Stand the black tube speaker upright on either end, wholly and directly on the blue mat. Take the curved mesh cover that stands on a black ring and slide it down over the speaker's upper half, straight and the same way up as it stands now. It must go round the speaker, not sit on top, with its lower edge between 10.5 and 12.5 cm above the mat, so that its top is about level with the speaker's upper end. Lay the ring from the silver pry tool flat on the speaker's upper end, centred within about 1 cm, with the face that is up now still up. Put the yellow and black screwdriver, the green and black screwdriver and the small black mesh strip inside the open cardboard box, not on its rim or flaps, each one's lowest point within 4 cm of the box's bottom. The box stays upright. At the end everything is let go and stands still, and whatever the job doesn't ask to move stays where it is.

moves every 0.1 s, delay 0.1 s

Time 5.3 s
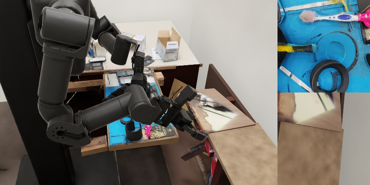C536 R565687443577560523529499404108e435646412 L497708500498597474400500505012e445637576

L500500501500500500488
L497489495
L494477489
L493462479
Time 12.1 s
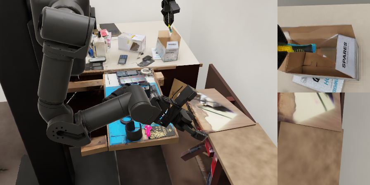C536 R565687443577560523529499404108e435646412 L544659645508596528404515476012e455590607

L501500504
hold
hold
hold
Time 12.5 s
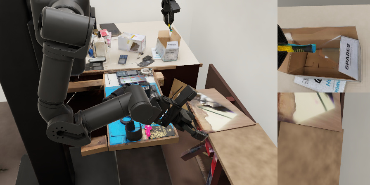C536 R565687443577560523529499404108e435646412 L544659646508596528404515476012e456590607

L497509497
L493518493
L492528492
L494532494
L498534495
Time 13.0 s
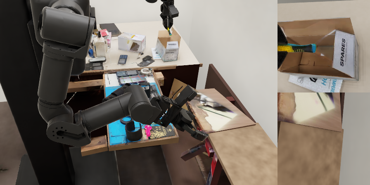C536 R565687443577560523529499404108e435646412 L543668644509595529404516476012e455593607

L500534497
L502534499
L502534500
L502534499
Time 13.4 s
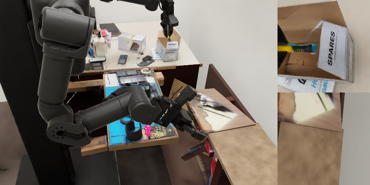C536 R565687443577560523529499404108e435646412 L545681643509595528404516476012e458598604

L501534499
L501534499
L502533500
L501529500
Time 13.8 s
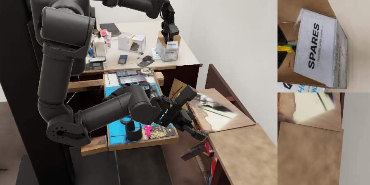C536 R565687443577560523529499404108e435646412 L546693643509596528404516476012e464602599

L501525500
L499515501
L499507501e501506496
L499501501501500500514
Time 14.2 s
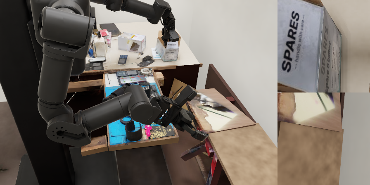C536 R565687443577560523529499404108e435646412 L547700643508595529404516476012e468606595

L499502498500499499509
L499501499500500500507
L499500501
hold
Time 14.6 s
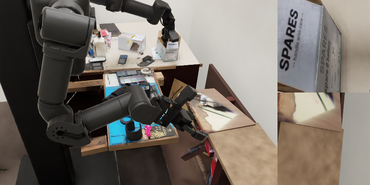C536 R565687443577560523529499404108e435646412 L546700643508595529404516476020e467606595

hold
hold
L498490500
L497479500
L496465503
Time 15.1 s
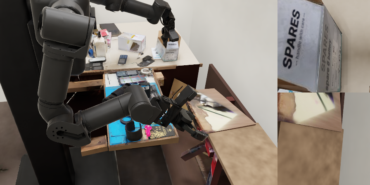C536 R565687443577560523529499404108e435646412 L546696643508595529404515476020e464605597

L495457502
L495452502
L496449501
L496448501
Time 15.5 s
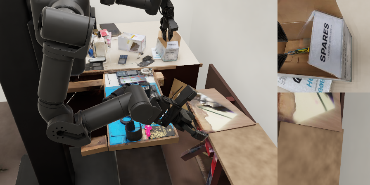C536 R565687443577560523529499404108e435646412 L543679643507595529404514476020e457598604

L496448502
L498468502
L501488501
hold
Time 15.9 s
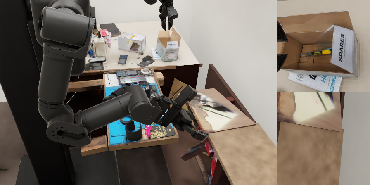C536 R565687443577560523529499404108e435646412 L542666644508595529404516476020e453593607

hold
hold
L495501488499502501514
L489502475497505501514
L486503468497508502510
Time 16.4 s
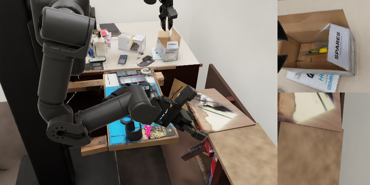C536 R565687443577560523529499404108e435646412 L540666638508596527403514479030e450592608

L485502469497508502500
L486502468497507502500
L485502469497507502500
L486502467497507502500
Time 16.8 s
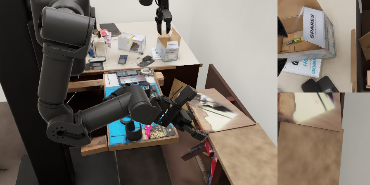C536 R565687443577560523529499404108e435646412 L534667625508597522401511489033e444591610

L486502468497507502500
L486503467497507502500
L485504468497507503500
L485504468497508503500
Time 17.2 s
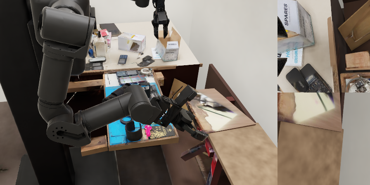C536 R565687443577560523529499404108e435646412 L529668612507598517400508498033e440589611

L485504468497508502500
L485505468495507502500
L485505467493507503500
L485505468493507503500
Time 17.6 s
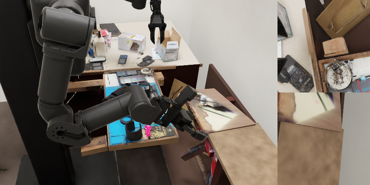C536 R565687443577560523529499404108e435646412 L523670599505600509400504508033e438588612

L486505468493508502500
L486505468492508502500
L485505469492507502500
L486506469492507502500
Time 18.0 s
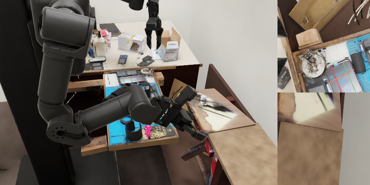C536 R565687443577560523529499404108e435646412 L518671585503600497402503518033e436588612

L485506468492508503500e497506499
L485507468492508503500
L486507466491507502500
L487506467491507502500
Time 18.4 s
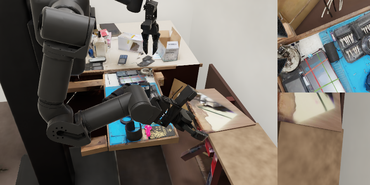C536 R565687443577560523529499404108e435646412 L512674572498599485404502528033e435590612

L487506467492507502500
L486507467492507503500
L485508466491508503500
L486508467491508502500
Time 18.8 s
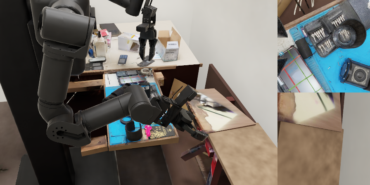C536 R565687443577560523529499404108e435646412 L507676559493596474407503537033e436592611

L486509468492507502500
L486509468494507502500
L486508467495507502500
L485508467499508501500
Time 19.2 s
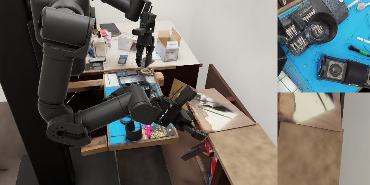C536 R565687443577560523529499404108e435646412 L501679546487593466411504546033e438597610

L485509468502508500500
L485509466502507499500
L485509466502507499500e506523489
L484509466502508500500e507525487
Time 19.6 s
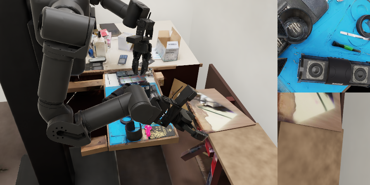C536 R565687443577560523529499404108e435646412 L496683534485595472416503555033e441604606

L485508465501507500500
L486509467502507500500
L485510467502507500500
L490506479501505500500
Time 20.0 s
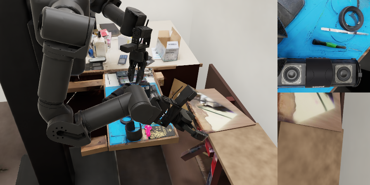C536 R565687443577560523529499404108e435646412 L491687521483596476422502563033e445612601

L491505482501504500500
L493506482502504499500
L491505478501505499500
L494503488
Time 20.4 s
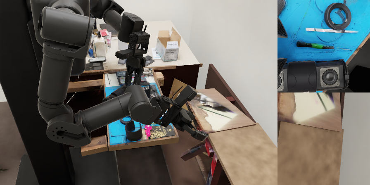C536 R565687443577560523529499404108e435646412 L487689514482596479426501567033e448617597

L496502490500502500500
L496503491501502500500
L496503490
L497503492501502500500
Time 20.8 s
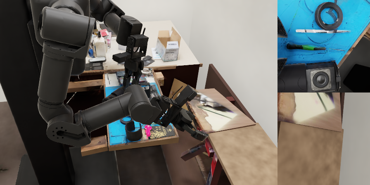C536 R565687443577560523529499404108e435646412 L485690510482596480428501569033e449620594

L498503494
L498503495
L499503496501501500500
L498502495
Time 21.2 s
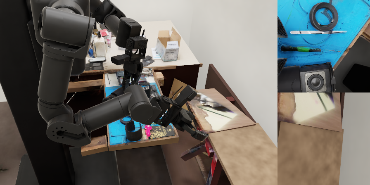C536 R565687443577560523529499404108e435646412 L484691508482597481429500570033e451621592

L498502496e507498499
L500502498e506496501
hold
hold
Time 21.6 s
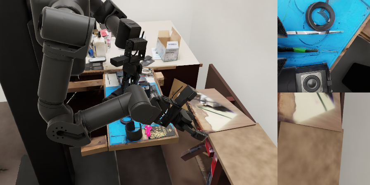C536 R565687443577560523529499404108e435646412 L484691506481597482429500571033e452622592

hold
hold
L497509497503501502488
L493518493506502505488
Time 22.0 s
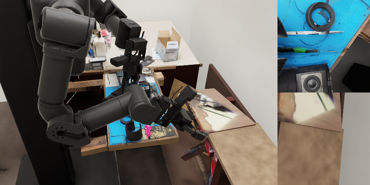C536 R565687443577560523529499404108e435646412 L484692506481597483430498571031e453623590

L491525492505502505490
L494528495503501503500
L496526498
L496521499
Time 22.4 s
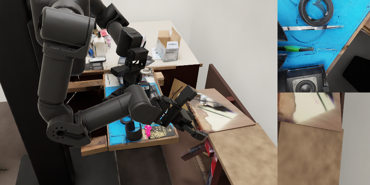C536 R565687443577560523529499404108e435646412 L481702504476596488431491572021e456626585

L498516500e502500499
L498514500e503500499
L500508500
L499505500
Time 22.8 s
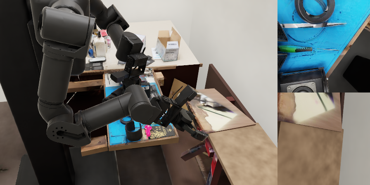C536 R565687443577560523529499404108e435646412 L481708504475596489431491572021e456627584

L500502499500500500479
L500501499500500500479
L500500499500500500486
L500500500500500500490
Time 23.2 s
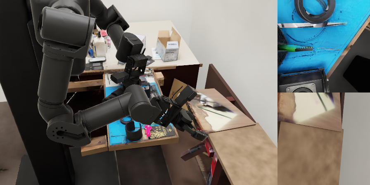C536 R565687443577560523529499404108e435646412 L481708504475596489431491572011e456627584

L500500500500500500490
L500500500500500500490
L500489500
L500477500
L501463499
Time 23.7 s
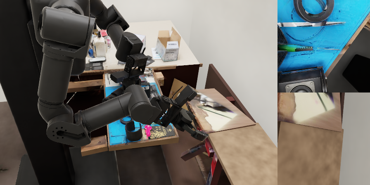C536 R565687443577560523529499404108e435646412 L480704504475596489431490572011e456626585

L502456500
L502471499
L503489499
hold
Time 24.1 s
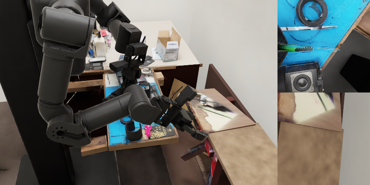C536 R565687443577560523529499404108e435646412 L481693503475596489431491572011e457624587

hold
L505496513501498497490
L511493524503495494490
L515490531504493492490
L514488531504494492490
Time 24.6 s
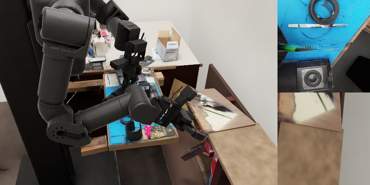C536 R565687443577560523529499404108e435646412 L484691511482598491426493567011e454620592

L514488532504494492490e492479521
L514489531504494491490e492478519
L513489532505494492490
L511489531504494492490
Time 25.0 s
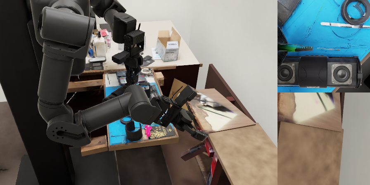C536 R565687443577560523529499404108e435646412 L490687524494600496420498560011e450613599

L513489531504494492490
L513489532504493492490
L513489532504493492490
L513490532504494492490
